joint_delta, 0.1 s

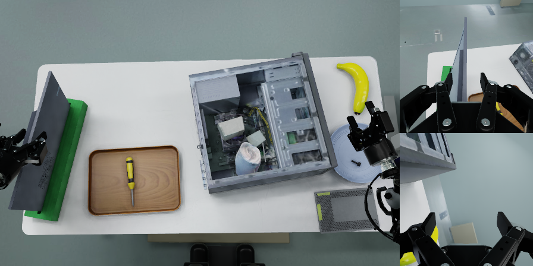R joints 37 -41 21 48 -1 26 29, 550 -370 198, 95 30 -10, 17 -24 95, 88. L joints -138 83 62 -73 79 -32 -29, 441 487 353, 73 -17 -67, -17 -98 6, 52. Camera 211 45 1252, 25 3 -97, 0 -100 -3

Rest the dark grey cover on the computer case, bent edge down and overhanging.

L536489509505481540495488
